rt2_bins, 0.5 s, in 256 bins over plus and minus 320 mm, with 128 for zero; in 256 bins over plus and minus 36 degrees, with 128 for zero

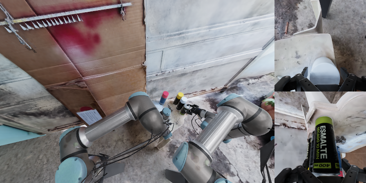R 651 -431 110, 58 64 -50, -70 70 9, 87. L 445 -159 40, -9 3 -100, -42 91 6, 88. Camera 72 -10 1213, 56 12 -82, 11 -99 -7

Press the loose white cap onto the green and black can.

0 128 128 124 128 128 128 1 128 128 128 128 128 128 0
